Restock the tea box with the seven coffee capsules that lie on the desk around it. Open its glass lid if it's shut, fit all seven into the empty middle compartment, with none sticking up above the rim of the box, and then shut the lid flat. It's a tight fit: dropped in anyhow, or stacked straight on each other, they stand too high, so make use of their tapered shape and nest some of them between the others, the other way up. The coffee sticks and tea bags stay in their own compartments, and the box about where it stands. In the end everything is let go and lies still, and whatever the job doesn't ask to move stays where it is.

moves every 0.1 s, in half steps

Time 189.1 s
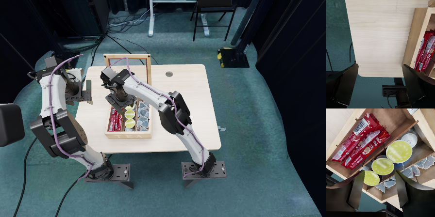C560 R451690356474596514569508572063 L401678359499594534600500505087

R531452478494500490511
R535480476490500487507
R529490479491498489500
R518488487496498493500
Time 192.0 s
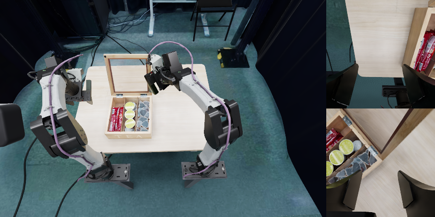C560 R488671382436562546564509576072 L401678359499594534600500505087

R494434581541482547500
R490436582541480547500
R488448583539480547500
R486472584534480547500
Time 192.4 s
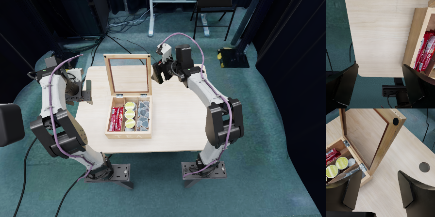C560 R491661395424539552559507580072 L401678359499594534600500505087

R488492586529480546500
R475500558521484534500
R462496531515486524500
R441488508512488516500
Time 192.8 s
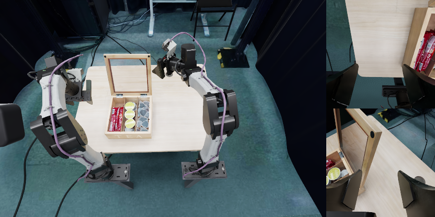C560 R491661404418525552556509583072 L401678359499594534600500505087

R428492502510490513500
R416502501506492510500
R418506509504496507500
R445494492514496500494
